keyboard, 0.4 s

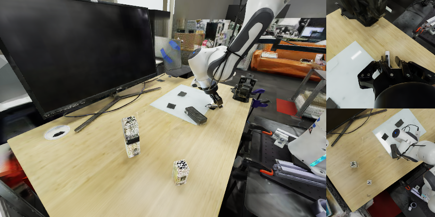R 344 394 659, 58 81 8, 15 -1 -99, 47. Camera 424, 3 56 83, 100 -5 0

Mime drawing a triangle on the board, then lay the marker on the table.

> d4 f5
